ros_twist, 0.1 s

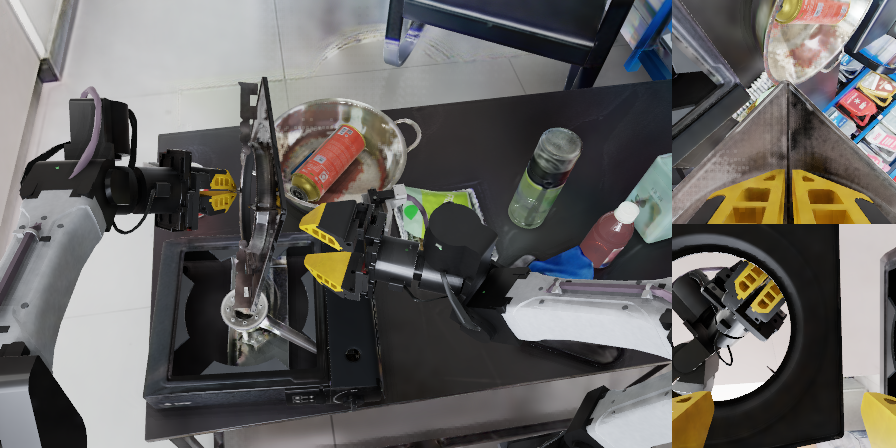R 277 29 239, 43 90 -3, -7 0 -100, 75. L 383 130 236, 32 -75 -59, 72 -21 66, 2. Camera -88 66 826, 55 -10 -83, -18 -98 0

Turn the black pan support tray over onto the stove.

right_twist: {linear: {x: 0.010, y: 0.030, z: 0.016}, angular: {x: 0.18, y: -0.08, z: -0.05}}
right_gripper: {position: 0.076}
left_twist: {linear: {x: 0.008, y: -0.027, z: 0.001}, angular: {x: -0.36, y: 0.03, z: 0.03}}
left_gripper: {position: 0.000}
